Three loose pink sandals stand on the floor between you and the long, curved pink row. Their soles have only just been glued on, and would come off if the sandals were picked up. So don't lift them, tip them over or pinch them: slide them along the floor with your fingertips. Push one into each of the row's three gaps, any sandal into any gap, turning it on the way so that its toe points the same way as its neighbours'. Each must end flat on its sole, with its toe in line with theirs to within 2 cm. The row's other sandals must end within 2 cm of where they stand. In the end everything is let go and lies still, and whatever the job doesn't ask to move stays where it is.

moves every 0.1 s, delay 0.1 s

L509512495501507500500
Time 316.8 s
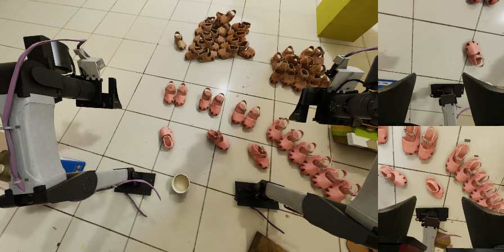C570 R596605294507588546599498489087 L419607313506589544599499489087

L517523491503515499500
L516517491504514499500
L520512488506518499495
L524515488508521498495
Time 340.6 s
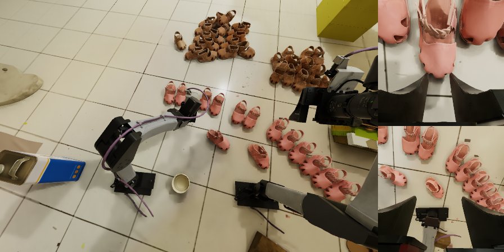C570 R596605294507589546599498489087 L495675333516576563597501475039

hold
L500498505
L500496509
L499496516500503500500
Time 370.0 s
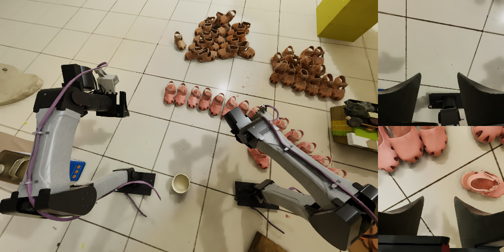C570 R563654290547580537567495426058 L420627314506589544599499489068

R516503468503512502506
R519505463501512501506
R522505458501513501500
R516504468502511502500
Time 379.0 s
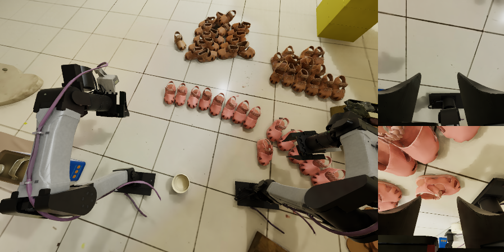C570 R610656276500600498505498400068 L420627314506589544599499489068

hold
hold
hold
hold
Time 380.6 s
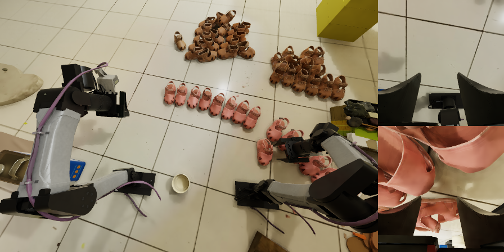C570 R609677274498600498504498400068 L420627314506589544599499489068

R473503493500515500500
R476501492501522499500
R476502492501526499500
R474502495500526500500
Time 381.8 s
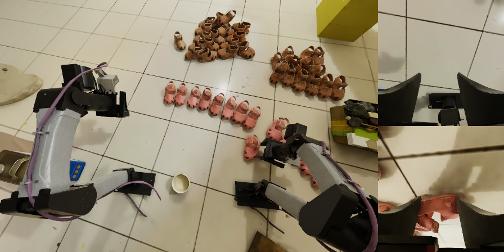C570 R587677276499600500458500409068 L420627314506589544599499489068

R501496487498512500500
R506479487499506500500
R508462490500504499500
R510446499504501498500
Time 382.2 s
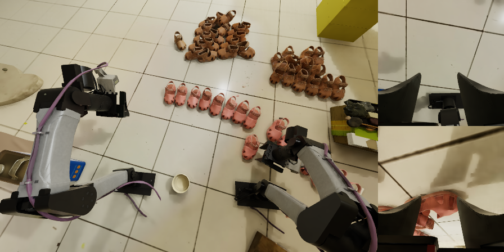C570 R587671271496600494449493414068 L420627314506589544599499489068

R510440505506500496500
R507461504505499497500
R504482504504499497500
R501496499
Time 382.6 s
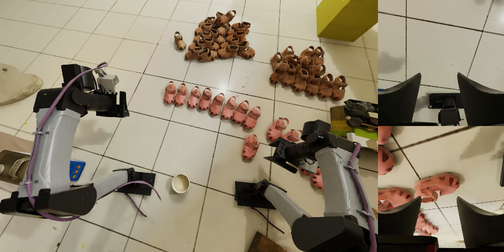C570 R589657272498600499449498414068 L420627314506589544599499489068

R500498498
R501498499
R501498499
R501498499
hold
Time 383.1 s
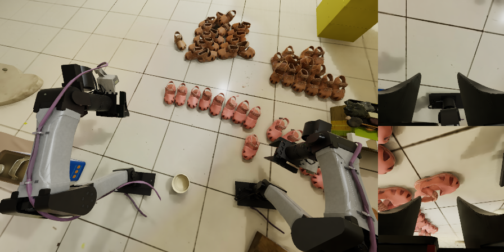C570 R589656272498600499449498414068 L420627314506589544599499489068

hold
hold
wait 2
R498500499498492497500
R495500498497485495500
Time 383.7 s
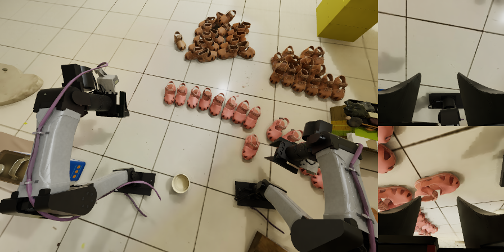C570 R589656272499600499450499414068 L420627314506589544599499489068

R493500498497479493495
R493499499497476492495
R493499498497475491495
R493499498498475491500
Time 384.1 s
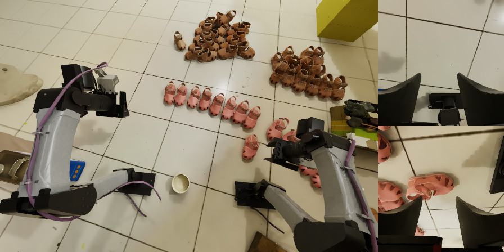C570 R586656271506600497471498404063 L420627314506589544599499489068

R494499498498475491500
R494499498499475491500
R493500498499474490495
R493500497500474490495
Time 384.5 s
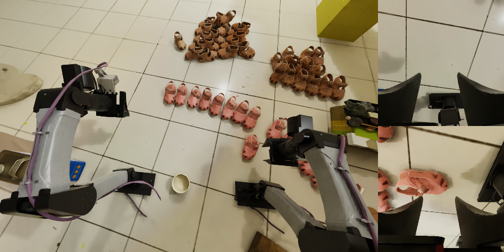C570 R583655270515599499497499400060 L420627314506589544599499489068

R493501496500475490494
R494503495500475490500
R493505495500475490500
R493507494499475490500
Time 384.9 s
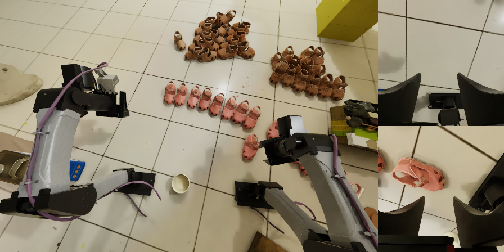C570 R580654270524597507524501403054 L420627314506589544599499489068

R493508493500475490495
R493508493500476490495
R494507493501476491495
R494507494502476491500
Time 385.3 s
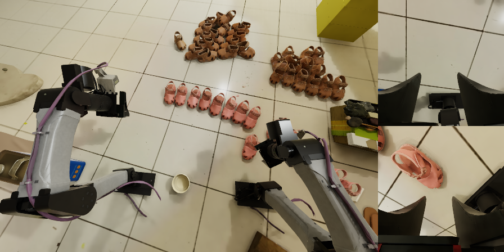C570 R577653269529594517549501413048 L420627314506589544599499489068

R494508494502475491500
R493508494502475491500
R493508494502475491495
R493508494503475491495
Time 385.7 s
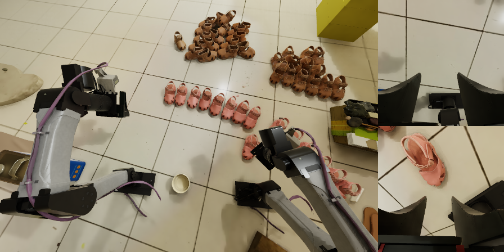C570 R573653268528591531570502429045 L420627314506589544599499489068

R497508495502483493500
R498508495502485493500
R497509496502484493500
R496509496502485494500
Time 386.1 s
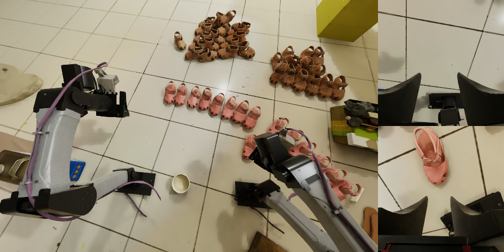C570 R571653266526587541583502444043 L420627314506589544599499489068

R496508496502484494495
R495508496503482494495
R496508496502484495500
R499509497500490496500
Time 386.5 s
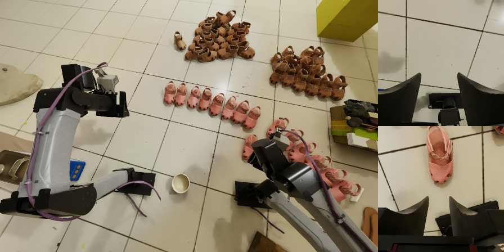C570 R569653266521584550591502459038 L420627314506589544599499489068

R500509498499494496500
R500510498498497497500
R500510498498498497500
R500510498498499498500
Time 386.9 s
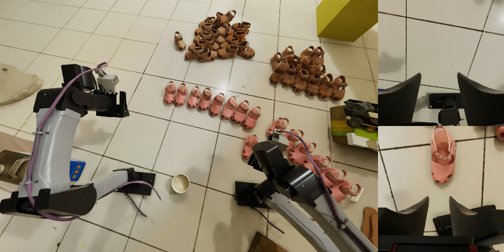C570 R569653266520583552593502462038 L420627314506589544599499489068

R501510498498499498500
R501507499
R500504500
R500502500
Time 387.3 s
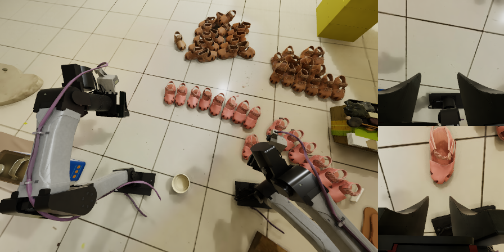C570 R570655265520584551593500463038 L420627314506589544599499489068

hold
hold
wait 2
R500515500
R500530501500499500500
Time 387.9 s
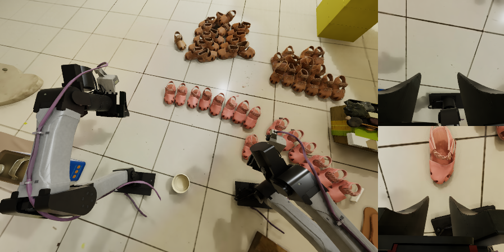C570 R569656266520584551593500463038 L420627314506589544599499489068

R501532498
R501533498
R500535500
R501528498500499500500
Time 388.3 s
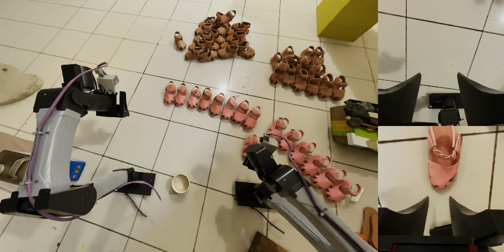C570 R569669266520583551593499464038 L420627314506589544599499489068

R503522498
R501519502
R504514508
R507509511
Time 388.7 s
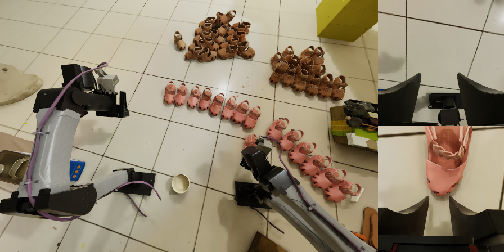C570 R569676267520583553594500465038 L420627314506589544599499489068

R504502516501501499500
R500500517504500498500
R499498517506505497500
R501497516506509497500
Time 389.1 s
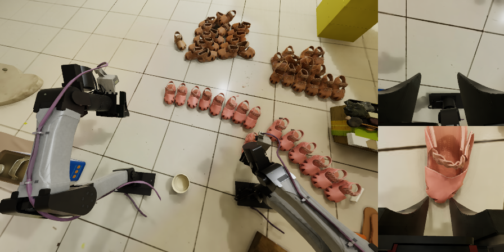C570 R570677273522580555593499464038 L420627314506589544599499489068

R501496512505509498500
R500493514506510500500
R499490516507511501500
R498489518507511501500
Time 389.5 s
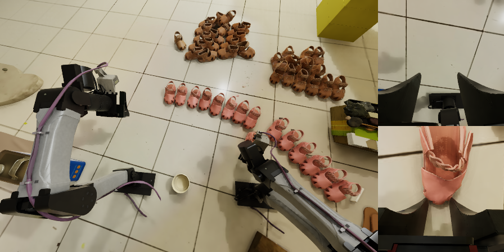C570 R571679275530579553590494458038 L420627314506589544599499489068

R498490518507511501500
R498491518507510502500
R498492518506510502500
R497492516505509503500
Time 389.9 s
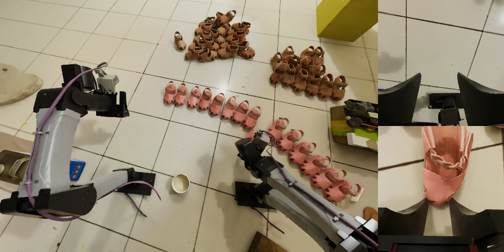C570 R572679278536577553587494451038 L420627314506589544599499489068

R497492513504507503500
R496492510504505504500
R496492509504504504500
R496492509504503503500
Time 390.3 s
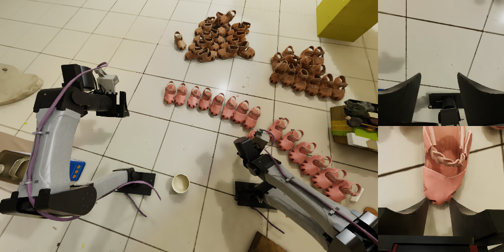C570 R572679279538576552585494448038 L420627314506589544599499489068

R496492509504503503500
R496493508504502503500
R497494506503502502500
R499496504
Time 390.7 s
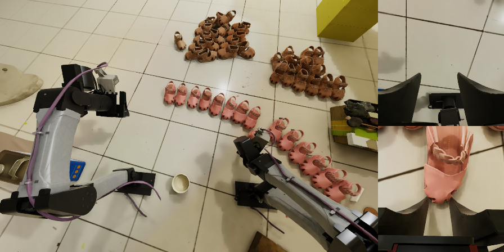C570 R571678280537576554584497446038 L420627314506589544599499489068

R499497503
hold
hold
hold
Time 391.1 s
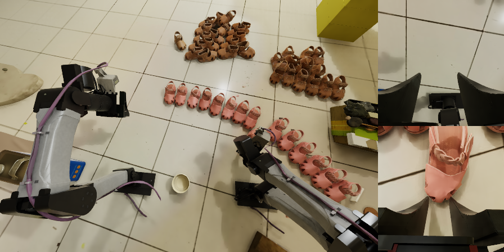C570 R570677281537575554584498446038 L420627314506589544599499489068

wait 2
R503499503
R505497506
R508497511499503500500
R509497514499504500500
R511499515499504500500
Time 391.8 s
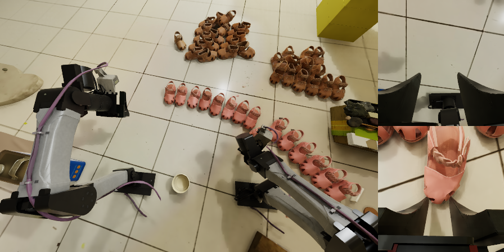C570 R573676284540575552580498441038 L420627314506589544599499489068

R511500514499504500500
R510501511499503500500
R505501507
R504502505
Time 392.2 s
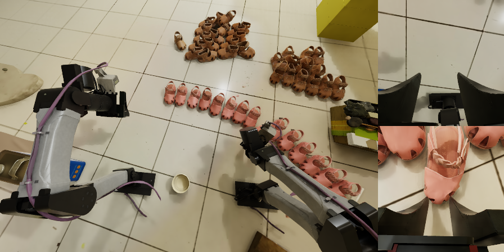C570 R577676288544575550576498435038 L420627314506589544599499489068

R504503504499497501500
R505504504498496501500
R505505502497496500500
R505506501497495500500
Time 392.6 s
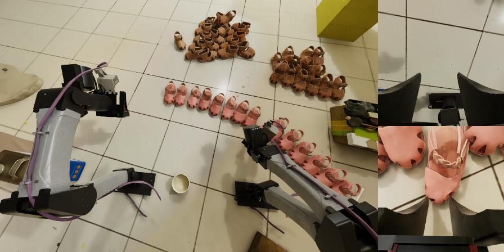C570 R579675291544574551576500435038 L420627314506589544599499489068

R504506501497495500500
R502507499497496500500
R500507496496496500500
R499507495497496500500
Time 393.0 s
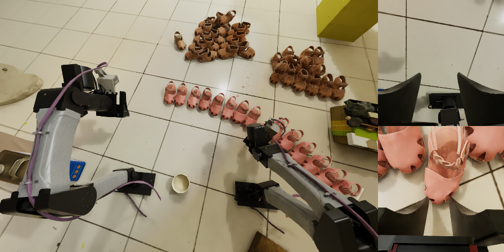C570 R581675292544574551576499436038 L420627314506589544599499489068

R499506496497497500500
R499506496497497500500
R499506495497497501500
R499505495498498501500
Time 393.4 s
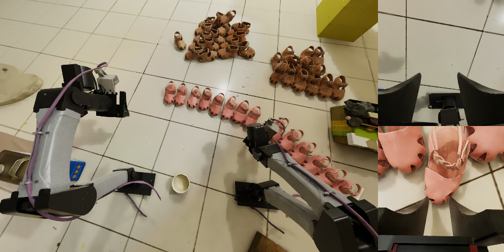C570 R581676292543575551577499437038 L420627314506589544599499489068

R499505496
R499504496
R500504496
R500503497
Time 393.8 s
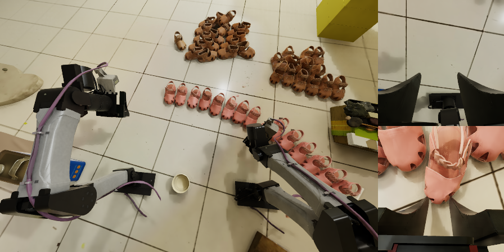C570 R580677292542575551578499438038 L420627314506589544599499489068

R500502497
hold
hold
hold
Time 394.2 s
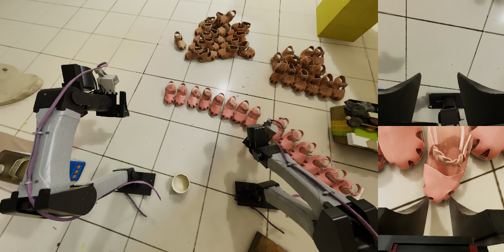C570 R580677291541576550578498438038 L420627314506589544599499489068

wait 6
R504497500
R509496499
R514496498
R517499497
R516501499498494500500
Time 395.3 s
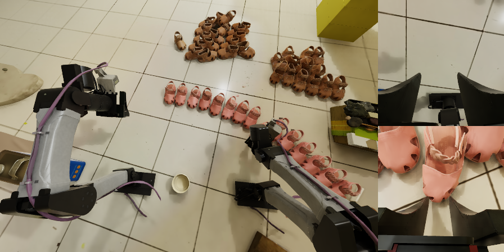C570 R585676290543575550576499435038 L420627314506589544599499489068

R513501501498489500500
R510500503498485500500
R507501505498484500500
R504501506498485500500
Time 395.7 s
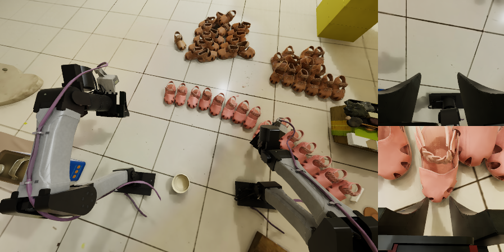C570 R590676291539575554581500441038 L420627314506589544599499489068

R500502507498489500500
R499502508498493500500
R499503509498496500500
R501502510
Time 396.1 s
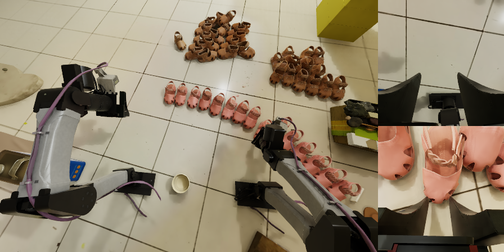C570 R590677292536575555585498447038 L420627314506589544599499489068

R501499510
R501496510
R500495510
R500494510
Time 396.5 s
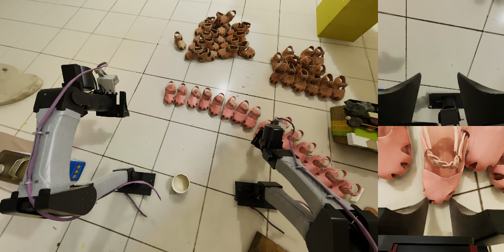C570 R591678292535576554585498448038 L420627314506589544599499489068

R500494510
R500494510
R500495509
R500496507
R499497505
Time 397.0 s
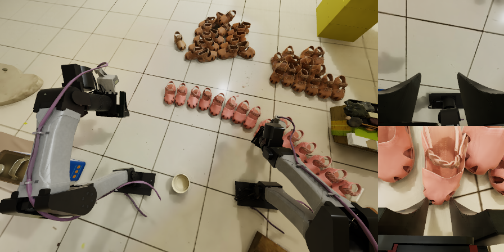C570 R591677294535576554586498448038 L420627314506589544599499489068

R499498503
R499499501
hold
hold
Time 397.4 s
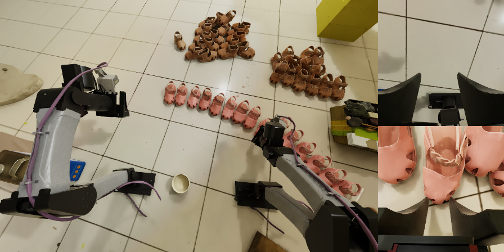C570 R591677294535576555586498449038 L420627314506589544599499489068

R500498504500501500500
R501497507
R502497511500504500500
R503499512500507500500
R506500512500512500500
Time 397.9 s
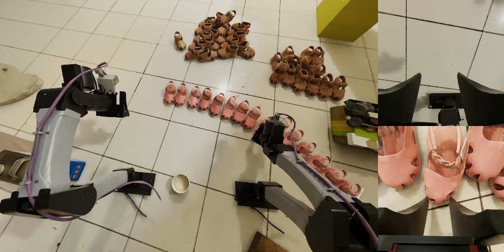C570 R591676298535576555585498448038 L420627314506589544599499489068

R508501510500516500500
R508500507501515500500
R508502502500512499500
R509502500500509499500
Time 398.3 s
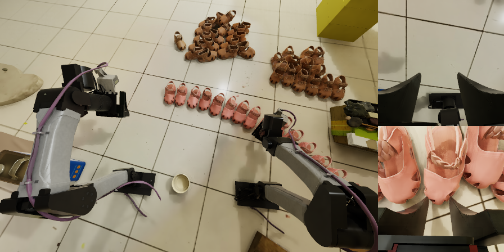C570 R593675302541576551578499438038 L420627314506589544599499489068

R510503499499507499500
R510503499499507499500
R512503500499507499500
R511503499499507499500
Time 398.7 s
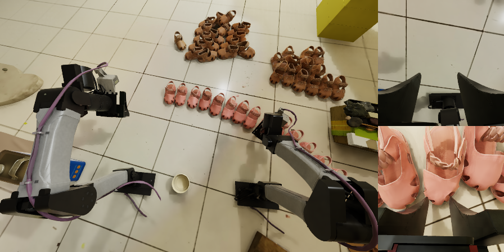C570 R595676303542576549577499436038 L420627314506589544599499489068

R509503498500506499500
R507502497500505499500
R506502496499504498500
R505503495499504498500
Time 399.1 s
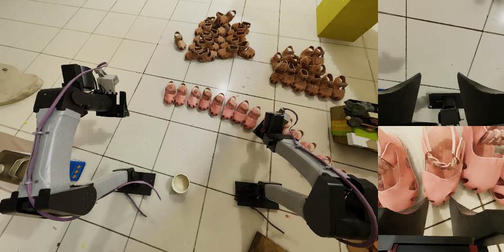C570 R595676304543576549576500434038 L420627314506589544599499489068

R505502495499504498500
R505502496499504499500
R504502496
R503502496
